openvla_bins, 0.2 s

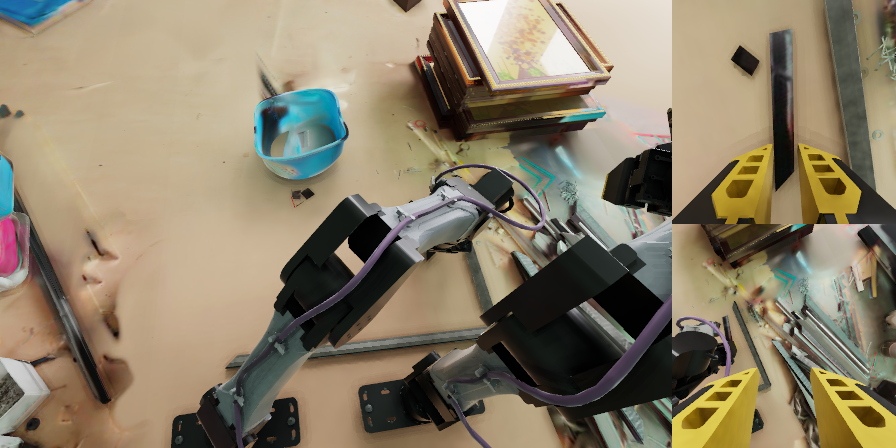R 402 -37 485, 12 6 99, 96 26 -13, 45. L 199 31 746, 4 18 98, 99 9 -5, 20. Camera 687, 0 -49 -87

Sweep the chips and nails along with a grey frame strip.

128 128 128 128 128 128 123 128 129 129 129 128 128 0
